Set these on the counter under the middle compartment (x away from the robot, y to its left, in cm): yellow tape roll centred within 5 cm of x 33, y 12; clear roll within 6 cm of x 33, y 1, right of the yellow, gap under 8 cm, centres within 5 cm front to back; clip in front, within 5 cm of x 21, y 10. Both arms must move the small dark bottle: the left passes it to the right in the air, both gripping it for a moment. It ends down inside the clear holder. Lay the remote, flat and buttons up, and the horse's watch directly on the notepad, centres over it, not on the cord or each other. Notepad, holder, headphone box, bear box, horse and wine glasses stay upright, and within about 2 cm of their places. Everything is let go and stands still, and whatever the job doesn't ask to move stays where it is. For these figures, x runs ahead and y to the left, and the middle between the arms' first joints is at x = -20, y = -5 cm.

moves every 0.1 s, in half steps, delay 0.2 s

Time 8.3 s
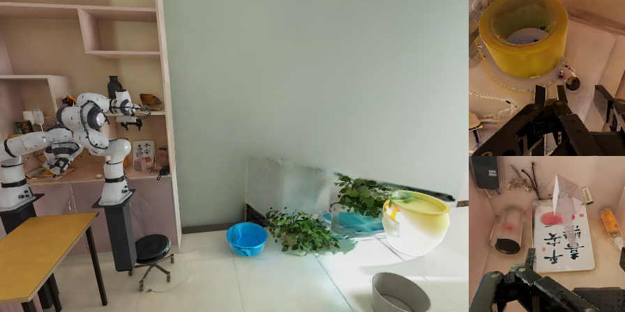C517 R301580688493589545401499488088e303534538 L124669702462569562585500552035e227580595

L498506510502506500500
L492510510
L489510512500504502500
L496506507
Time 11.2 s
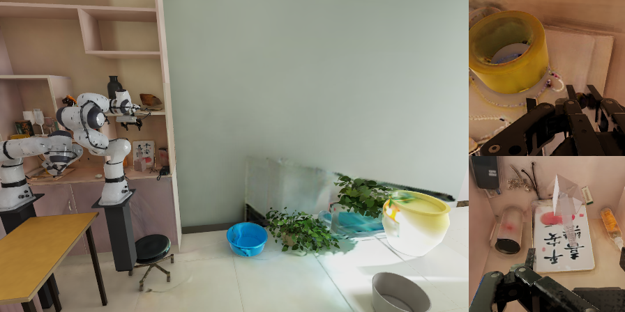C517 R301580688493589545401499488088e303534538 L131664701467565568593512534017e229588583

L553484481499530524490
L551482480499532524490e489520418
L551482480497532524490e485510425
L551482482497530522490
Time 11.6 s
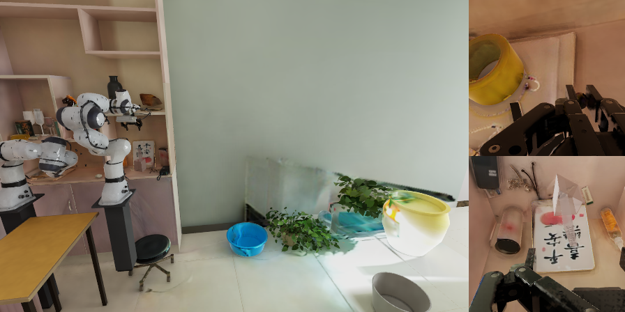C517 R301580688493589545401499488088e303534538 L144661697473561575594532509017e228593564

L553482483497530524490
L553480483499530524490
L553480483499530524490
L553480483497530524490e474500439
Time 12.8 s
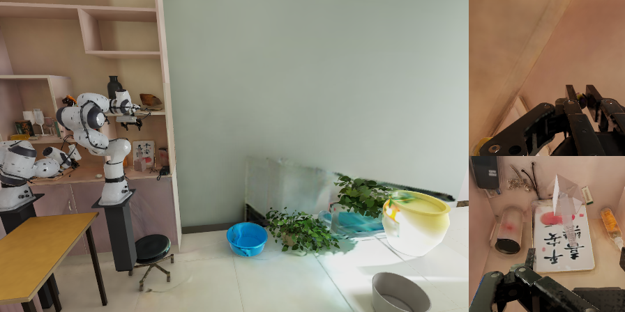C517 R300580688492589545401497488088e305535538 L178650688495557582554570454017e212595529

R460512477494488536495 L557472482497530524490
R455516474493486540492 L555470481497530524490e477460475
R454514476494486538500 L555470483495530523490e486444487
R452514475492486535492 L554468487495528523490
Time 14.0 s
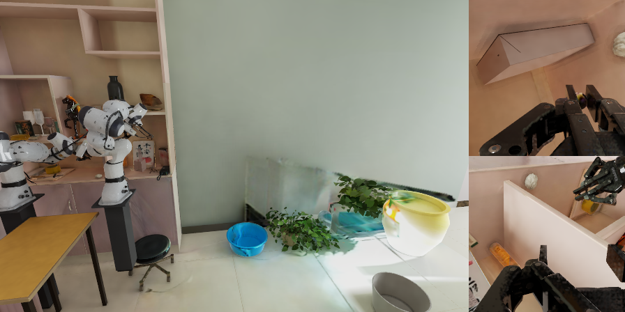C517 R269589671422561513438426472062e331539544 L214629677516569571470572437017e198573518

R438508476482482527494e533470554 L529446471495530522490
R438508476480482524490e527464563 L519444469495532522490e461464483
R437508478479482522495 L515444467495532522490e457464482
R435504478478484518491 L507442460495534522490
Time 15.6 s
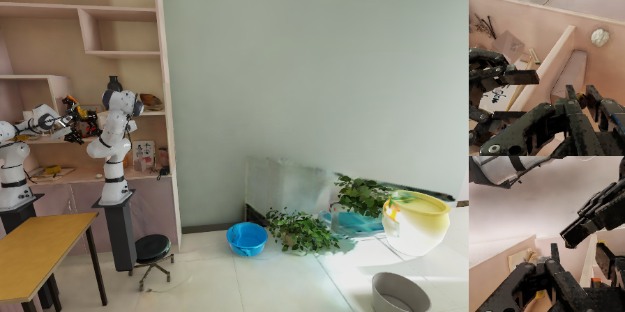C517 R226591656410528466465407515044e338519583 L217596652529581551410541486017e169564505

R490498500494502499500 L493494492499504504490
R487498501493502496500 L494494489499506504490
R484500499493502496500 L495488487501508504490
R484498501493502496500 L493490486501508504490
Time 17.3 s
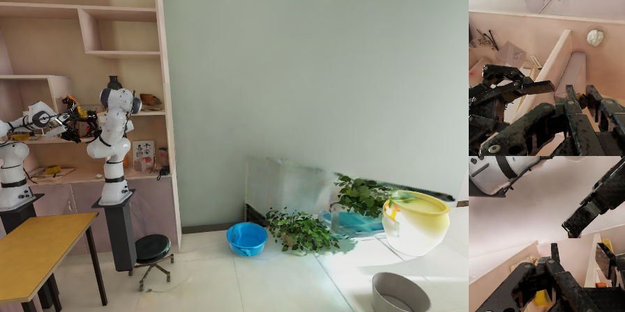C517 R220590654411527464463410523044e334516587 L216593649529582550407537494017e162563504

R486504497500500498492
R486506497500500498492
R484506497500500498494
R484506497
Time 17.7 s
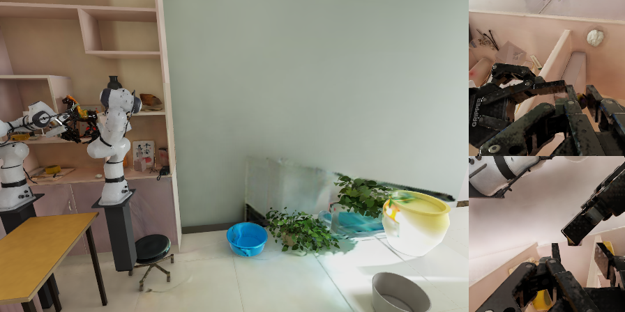C517 R216591653411528464463410523036e334516588 L216593649529582550407537494017e162563504

R486504497
R488506497
R492504500500500500464
R496502501500500500464
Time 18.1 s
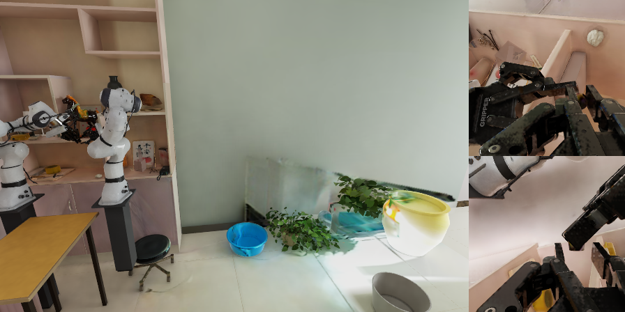C517 R214591652411528464463410523035e333515589 L216593649529582550407537494017e162563504

R498500502500500500467
R500500502500500500477
R500500502500500500484
R500500502500500500484
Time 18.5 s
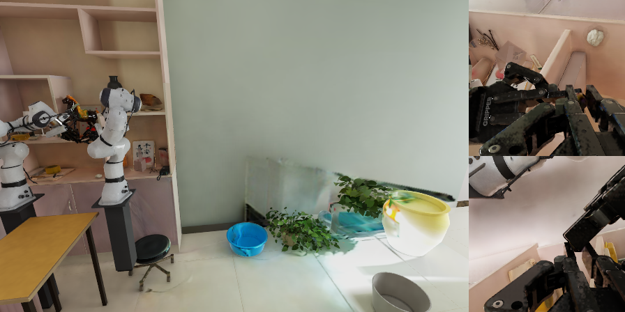C517 R214591652411528464463410523016e333515589 L216593649529582550407537494017e162563504

R500500502500500500484
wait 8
L502500498500500500528
L502500498500500500528
L502500498500500500527
R499502494 L497500503500500500518
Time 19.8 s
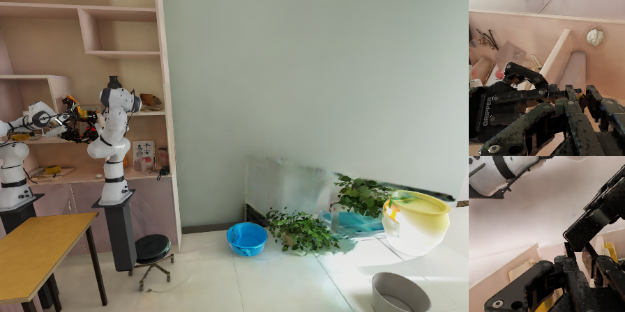C517 R214591653411528465463410523016e333515589 L216593648529582549407537494027e162563504

R499502494 L497500503500500500508
hold
hold
hold
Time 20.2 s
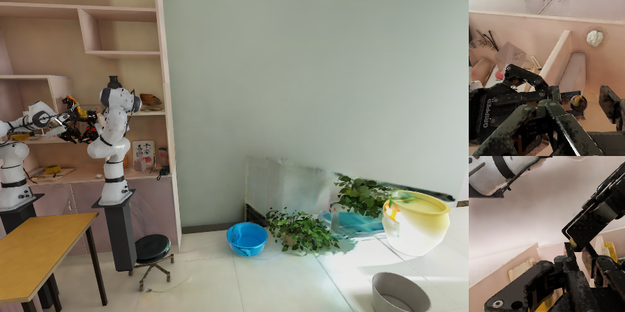C517 R214592652411528464463410523016e333516588 L216593649529582549407537494045e162564504

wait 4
R526504514502506492490 L490506492500492502500
R553508528503512486490 L478512481497482503500
R564506528503512486490 L473514476499482504500
R555518522504514482490 L468524495499476506500e488524491
R545536526505518475490 L457538519497466505500e508496502
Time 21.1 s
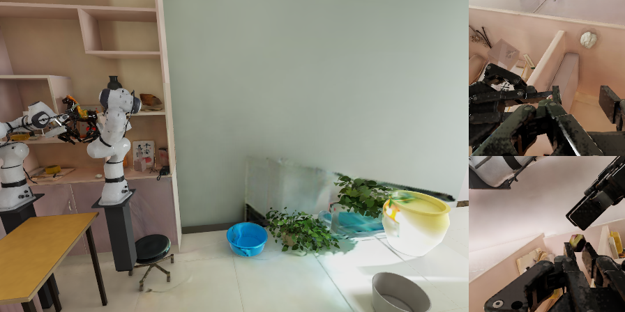C517 R222592657411534471459412524016e334517583 L213594646524583551408536486045e162566503

R546542532511520468490 L452544533496462507500
R549542529511516468490 L454540535498462508500
R547544531512512466490 L452542535500462510500
R547546531512510466490 L454542533502462509500e546496514
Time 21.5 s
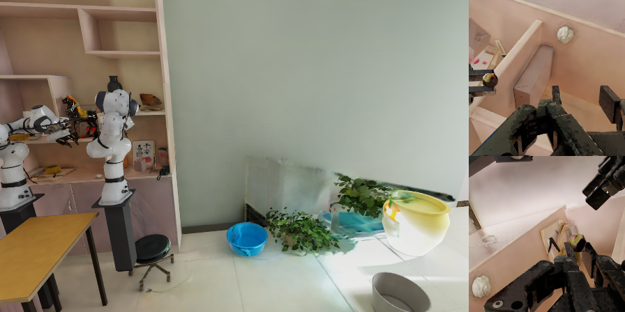C517 R232600663417554485444421525016e333519573 L204602651508585553413532462045e166568503

R546546532512506464490e452486484 L454544531503464507500e542490515
R544546532514504464490e449484491 L454546531502464509500
R542546534514502462490 L452546533504462509500
R540544533516500463490 L454544535506462510500
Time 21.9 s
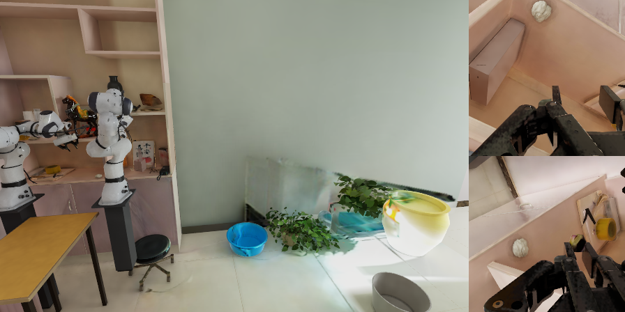C517 R243611670435576496425437520016e325518569 L192613658487584553427528438045e178569507

R542544534516498465490 L458544534509466508500
R541546538516498465490 L456546531509466508500e555506528
R541546538518498465490 L455546529510466508500e555510530
R539546539520496465490 L454546531513466507500
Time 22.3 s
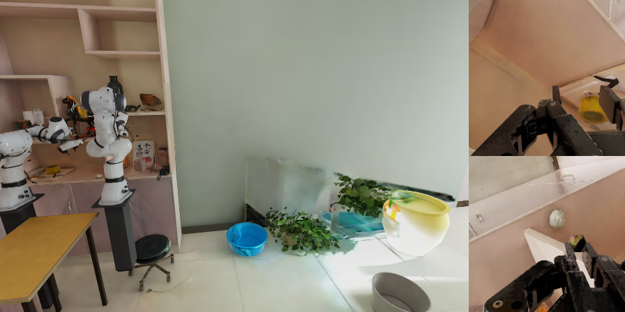C517 R250619676454589505412454513016e317515570 L184621664470580552441527424045e189571512

R541544539519496467490 L452544531515466505500
R542544544517496469490 L453546529515466505500
R539542547517498471490 L451544528518468504495
R539540547516498473490 L451542528520468502495
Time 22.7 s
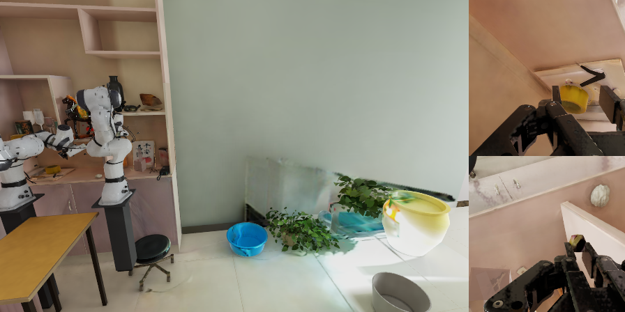C517 R259628685476596516403475505016e308511576 L174630670455574550460533414045e200576519

R538538549513500476490 L447542527522470501495e543526538
R540536550512502480490 L448540524523470499500e540520541
R540534554510506484490 L444538523524472495500
R538532553507508485490 L440538522524472491500
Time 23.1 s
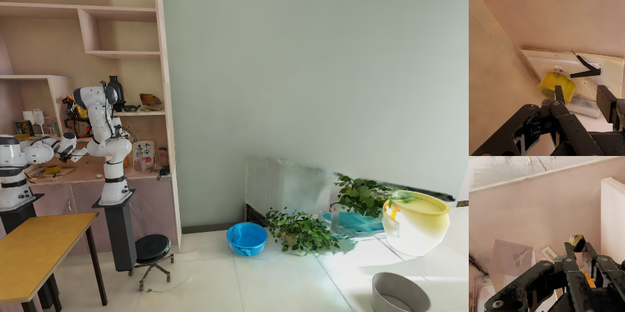C517 R267636694492596526400491503016e299509586 L164639675444567549480547414037e209582526

R537526557503510488490 L438534521525474489500
R538524559500512492490 L438532519523474489500e541506558
R538522559497516495490 L437528519519478486495e542486569
R535522557494520499490 L437528519520480484495
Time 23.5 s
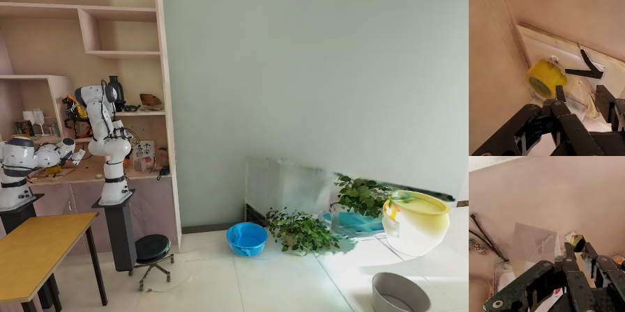C517 R276642705502596529401499510016e294508600 L151645679439563549501562421038e217585537

R534518559490522500490 L433526518518482481494
R536514559485524501490 L433524516516484483500
R525508546487518501490 L435522517514488481500
R514506530491512502490 L431520518512492482500e527504594
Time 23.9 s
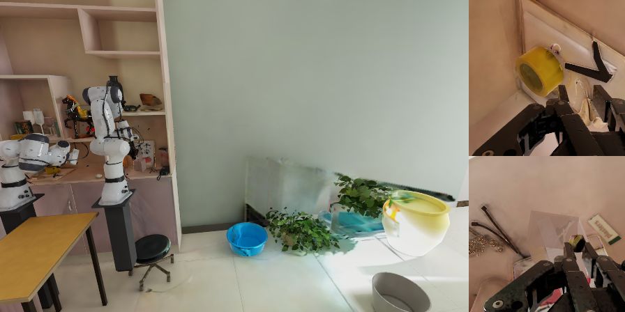C517 R284646716506597522404500527016e295509613 L138651682441565548521570432030e224583552

R509504516493510503490 L433520518512494482500e522518587
R506504510495506503490 L432516520510496484495
R503502507 L432516520507500485495
L433514518507502487500
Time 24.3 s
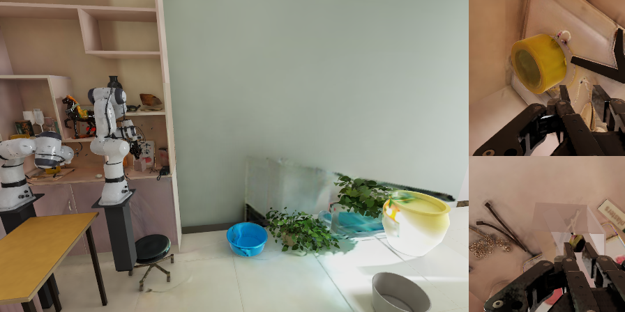C517 R287646721506599516406500534016e297510620 L124654685447568551534572439029e228587568

L433514518506506489500e503528582
L432514520506510491500e499508598
L430512522506510491500
L430512522506516493500
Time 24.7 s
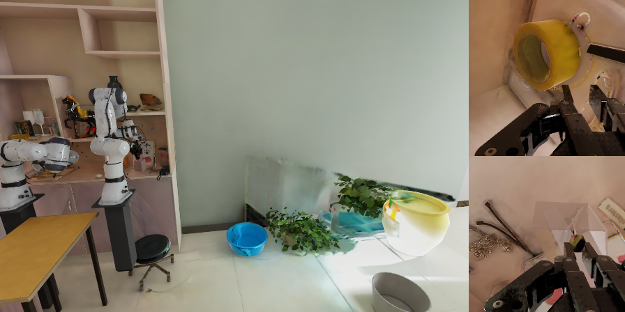C517 R287647721506599516406500534016e297510621 L111657688455570556538571441025e229597583

L440510520505520497500e482528584
L450508514504518499500e480500582
L459506512504512499500
L475502511502508498500
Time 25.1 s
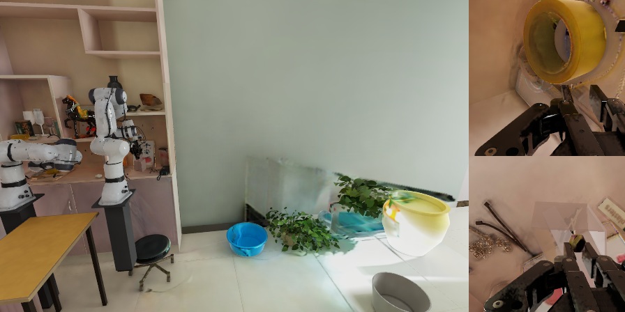C517 R286647721506599516406500533016e297510621 L098659692464569562534572439025e226600599

L481506504502508500500e487476542
L485504503502508502500e486458544
L478502506502508500500
L476502507500508500500
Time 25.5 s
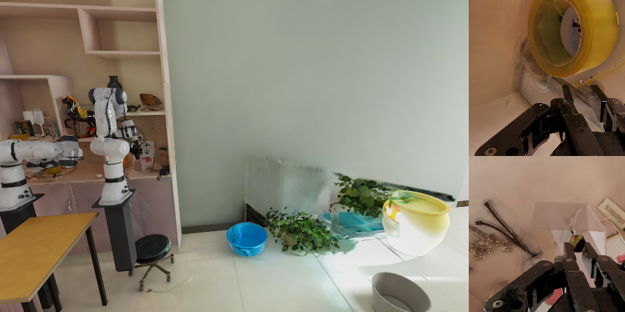C517 R286647721506599516406500533016e297510621 L094660693468568566530573439025e223597610

L485506505500508500500e481474541
L487504501502506502500e479452539
L487502503502506500500
L480502506
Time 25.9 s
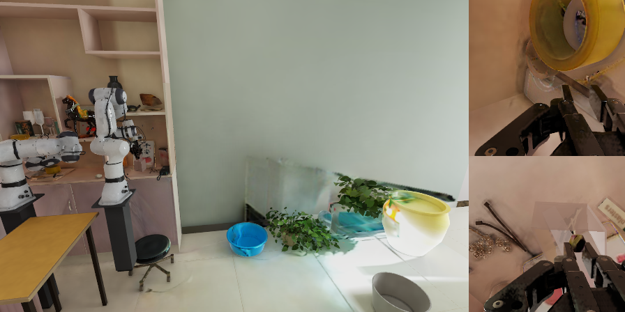C517 R286647721506599516406500533016e297510621 L091661694471567568526574438025e220591618

L488506499e482476527
L498504498e489470514
hold
hold
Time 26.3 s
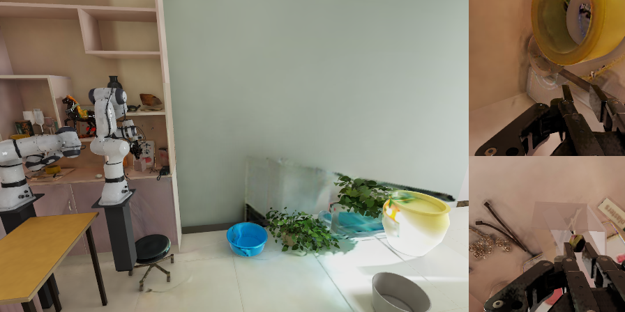C517 R286647721506599516406500533016e297510621 L089661695472567569525574438025e217586623

L498506498
hold
hold
hold
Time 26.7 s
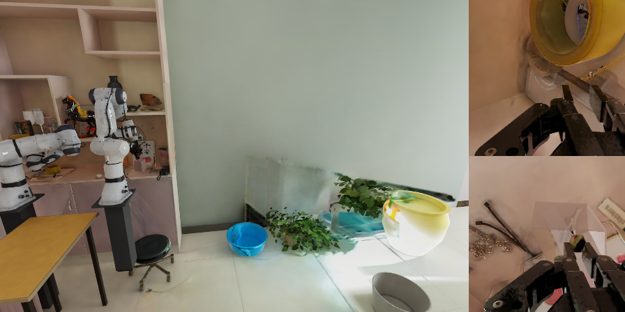C517 R286647721506599516406500533016e297510621 L089661695472567568525574437025e216583624

hold
hold
hold
hold
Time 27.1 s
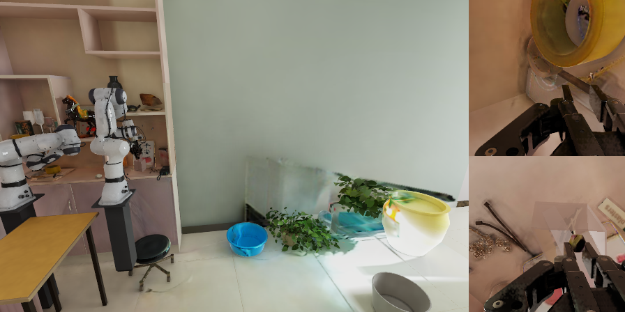C517 R286647721506599516406500533016e298511623 L089661695472567569525574438025e216582624

R500514510491494502490
R500528520483490504490
R499538524482492506490
R500538518489496504490
R500536502
R500536500498496500490
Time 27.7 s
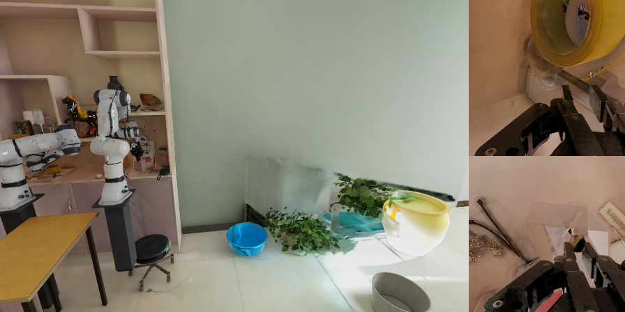C517 R286654724502600506404500528016e300514631 L089661695472567569525574438025e216582624

R502534502
R502532502
R501516504500500500514
R500504502500500500509
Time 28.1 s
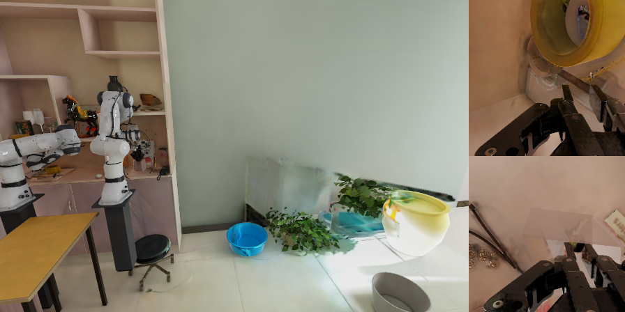C517 R286661724501600505404500526016e301516636 L089661695472567569525574438025e216582624

R502496502500500498509
hold
hold
hold
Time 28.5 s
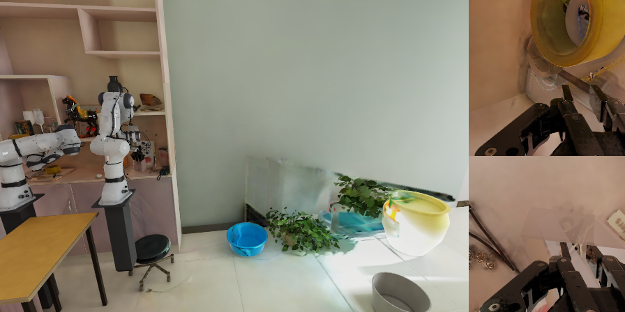C517 R286661724501600505403500526025e301517637 L089661695472567569525574438025e216582624

hold
hold
hold
hold
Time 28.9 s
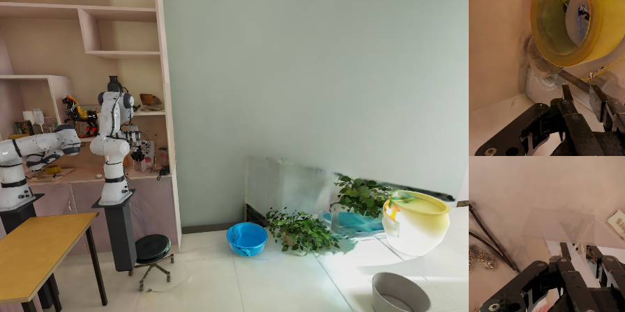C517 R286661724502600505404500526025e301516635 L089661695472567569525574438025e216582624

hold
R500454500
R500408500
R498422498
R495476495
R498522502
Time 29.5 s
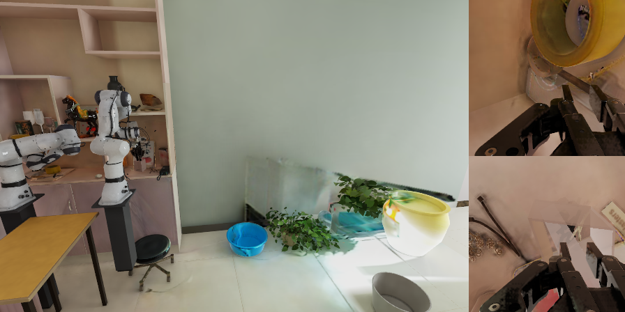C517 R287647724503600506404501527025e300514630 L089661695472567569525574438025e216582624

R501512506
R500492502
R497494495
R498502498
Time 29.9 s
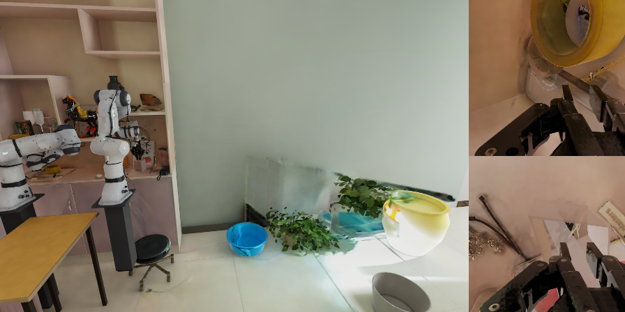C517 R287649724502600505404501526025e299513629 L089661695472567569525574438025e216582624

hold
hold
hold
hold
